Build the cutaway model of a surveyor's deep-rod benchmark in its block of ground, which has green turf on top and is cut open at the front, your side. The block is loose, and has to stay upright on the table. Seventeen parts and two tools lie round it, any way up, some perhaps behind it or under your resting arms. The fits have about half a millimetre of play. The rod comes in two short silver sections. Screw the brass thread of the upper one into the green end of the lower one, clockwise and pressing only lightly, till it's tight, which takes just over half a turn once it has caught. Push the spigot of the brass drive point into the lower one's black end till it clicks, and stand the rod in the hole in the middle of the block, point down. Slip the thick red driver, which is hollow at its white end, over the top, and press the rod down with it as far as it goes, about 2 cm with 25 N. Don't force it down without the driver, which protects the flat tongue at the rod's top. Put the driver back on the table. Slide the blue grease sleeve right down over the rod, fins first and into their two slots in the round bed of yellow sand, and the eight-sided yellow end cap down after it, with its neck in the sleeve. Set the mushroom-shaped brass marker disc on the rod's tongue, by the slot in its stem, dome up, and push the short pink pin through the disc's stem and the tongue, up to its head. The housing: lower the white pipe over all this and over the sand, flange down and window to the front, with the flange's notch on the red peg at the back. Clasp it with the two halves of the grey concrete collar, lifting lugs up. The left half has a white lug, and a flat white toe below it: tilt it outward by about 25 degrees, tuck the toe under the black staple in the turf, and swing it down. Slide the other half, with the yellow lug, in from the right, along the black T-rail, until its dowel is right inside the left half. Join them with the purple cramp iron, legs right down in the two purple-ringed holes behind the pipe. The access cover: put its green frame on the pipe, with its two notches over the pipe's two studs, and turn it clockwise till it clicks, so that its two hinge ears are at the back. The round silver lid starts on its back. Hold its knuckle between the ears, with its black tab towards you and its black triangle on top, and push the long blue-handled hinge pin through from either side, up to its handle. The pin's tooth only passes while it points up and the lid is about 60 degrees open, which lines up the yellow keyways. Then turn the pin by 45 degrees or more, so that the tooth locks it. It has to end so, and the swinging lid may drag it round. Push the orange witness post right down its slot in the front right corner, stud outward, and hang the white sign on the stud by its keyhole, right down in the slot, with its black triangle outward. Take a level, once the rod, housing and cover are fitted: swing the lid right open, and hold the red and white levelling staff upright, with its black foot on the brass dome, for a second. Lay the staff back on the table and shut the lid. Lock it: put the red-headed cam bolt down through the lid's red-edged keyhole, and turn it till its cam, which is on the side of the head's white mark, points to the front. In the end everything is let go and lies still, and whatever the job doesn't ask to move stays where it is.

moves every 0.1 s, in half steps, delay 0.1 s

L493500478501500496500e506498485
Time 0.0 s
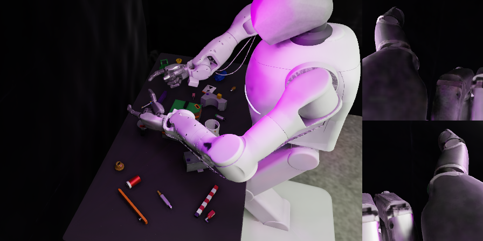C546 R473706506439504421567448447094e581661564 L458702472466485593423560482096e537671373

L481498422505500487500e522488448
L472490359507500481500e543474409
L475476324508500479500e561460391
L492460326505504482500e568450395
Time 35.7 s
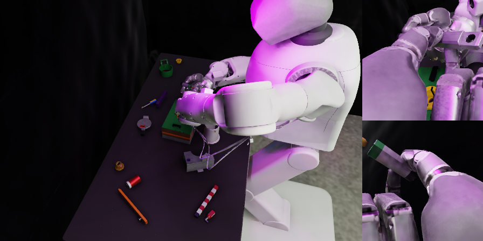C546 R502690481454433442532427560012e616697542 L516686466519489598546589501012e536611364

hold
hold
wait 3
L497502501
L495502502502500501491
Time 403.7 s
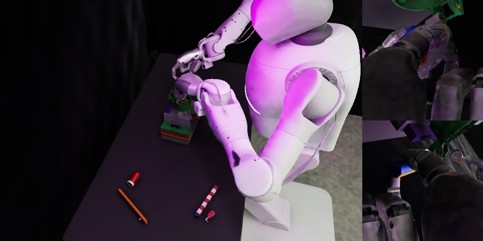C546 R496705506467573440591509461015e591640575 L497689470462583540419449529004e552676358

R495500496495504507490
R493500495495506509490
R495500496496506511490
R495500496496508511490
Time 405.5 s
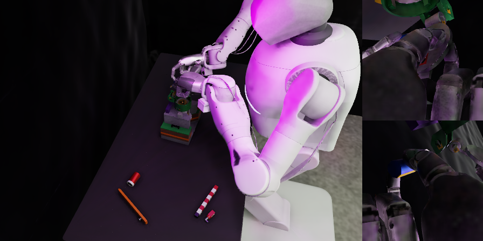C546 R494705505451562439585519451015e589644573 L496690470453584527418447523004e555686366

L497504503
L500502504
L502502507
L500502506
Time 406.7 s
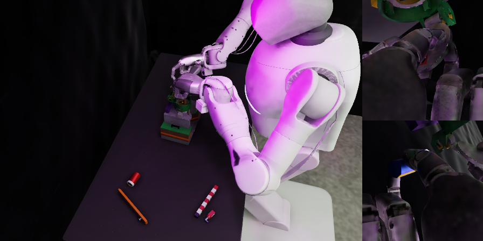C546 R494705505451562439585519451015e589644573 L494693472453584526418448522004e556688369

L497502503
L497504503
L497506503
L497506503
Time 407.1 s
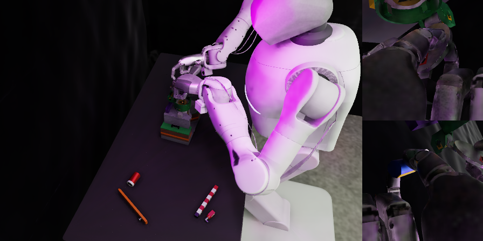C546 R494705505451562439585519451015e589644573 L493694472453584527418448522004e556689369

L497504501
hold
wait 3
R503500499502496494490 L500500500502496501499
R504500500506494490490 L500500500504492501499
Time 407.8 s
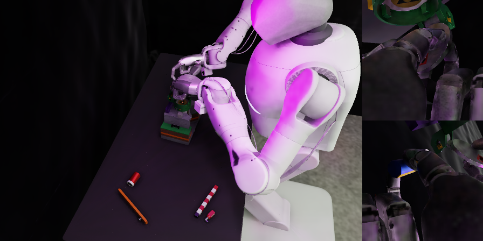C546 R494705504453563438586518452015e589643573 L493695472453584526418447521004e556689370

R506500502508492486490
R507500503508490484490
R507500503508492484490
R506500500508492486490
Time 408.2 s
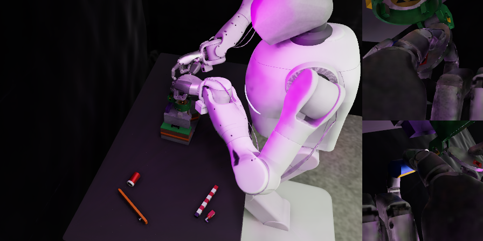C546 R495705505463570440590512458015e590641574 L493695472452584526417447519004e557690370

R506500500508490486490
R507500503510490485490
R504498501506494490490
R501500498
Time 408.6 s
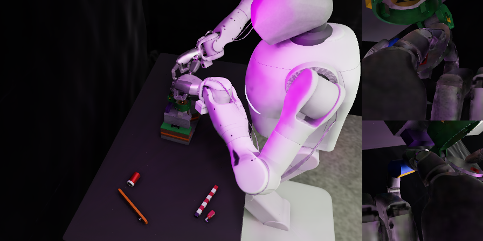C546 R497705505474577442593505464015e590638574 L493695472452584526417447519004e557690370

R500502494501498496490
R498500493
R498500493501498496490
R500500494
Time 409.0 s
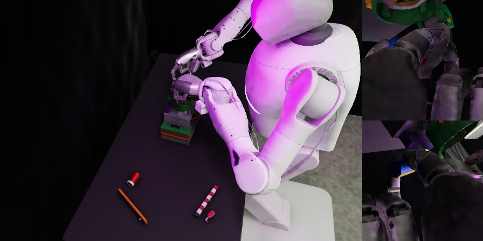C546 R496705504477579443594503466015e589637574 L493695472452584526417447519004e557690370

R500500496
hold
hold
hold
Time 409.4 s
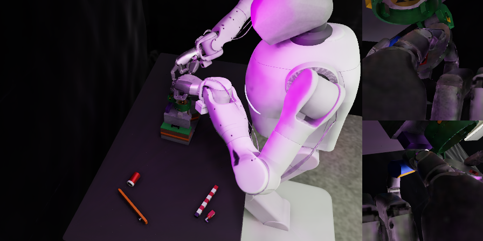C546 R496705503478579443594502466015e588637573 L493695472452584526417447519004e557690370

hold
R497500497
R495500492499500504490
R496500494
R498500495
R497498490
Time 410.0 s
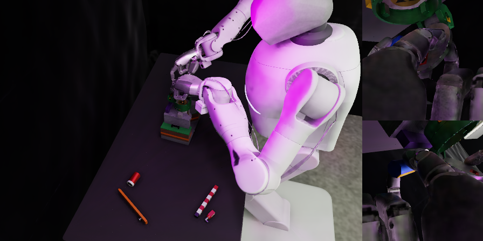C546 R496705502477578442594503466015e587638573 L493695472452584526417447519004e557690370

R497498490
R498500493
R498500495
R498500493
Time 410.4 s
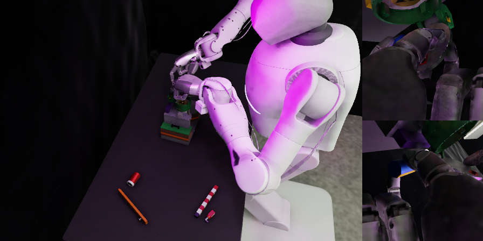C546 R495705500477578442594503466015e586638573 L493695472452584526417447519004e557690370

R498500495
R498500495
R498500493
R498500493
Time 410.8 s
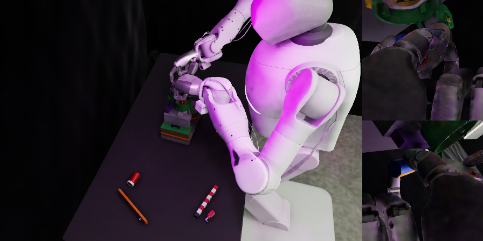C546 R495705499477578442594503466015e585638572 L493695472452584526417447519004e557690370

R498500495
R498500495
R498500495
R498498493
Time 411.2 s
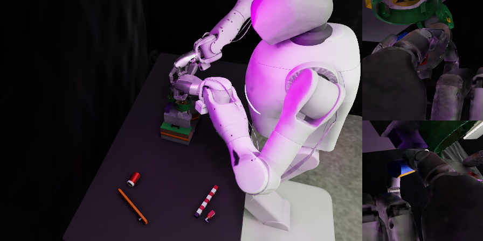C546 R494705498477578442594503466015e584638572 L493695472452584526417447519004e557690370

R498498495
hold
hold
hold
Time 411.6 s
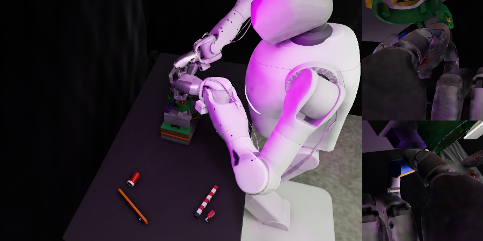C546 R494705497477578442594503466015e583638571 L493695472452584526417447519004e557690370

hold
R498500495
R497500490
R497500490
R497500490
R497500490
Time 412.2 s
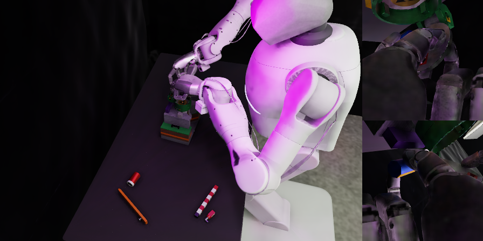C546 R493705496477578442594503466015e582638571 L493695472452584526417447519004e557690370

R497500492
R498500493
R498500493
R498500495501500498490
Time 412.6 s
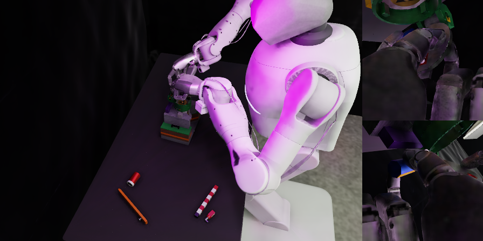C546 R493705494477578442594503466015e581638570 L493695472452584526417447519004e557690370

R498500493
R498500493
R498500495
R498500495
